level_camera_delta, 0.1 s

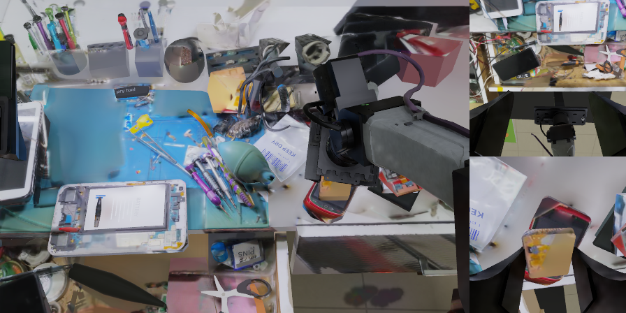R 141 681 400, 6 89 45, 99 1 -16, 52. L -274 397 273, -1 88 47, 100 1 0, 87. Camera 721, -3 84 54, 100 3 0

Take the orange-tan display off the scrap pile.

R501502497499501499481 L500500500
